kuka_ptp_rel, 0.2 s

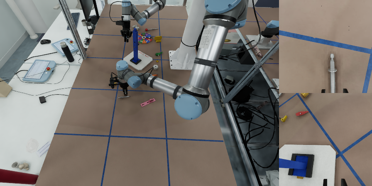R joints 45 -50 83 -59 130 17, 555 -80 164, 2 43 -90, 81 -54 -24, 27. L joints -53 -103 -92 -109 -124 -61, 519 467 62, 1 -1 -100, 21 -98 1, 32. Camera 383 1114 1006, 2 -57 -82, -100 -4 0

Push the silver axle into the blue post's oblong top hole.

R: GRIP(26.3)
L: PTP_REL {A1 2.09, A2 2.00, A3 -1.65, A4 -3.46, A5 5.06, A6 -3.04}
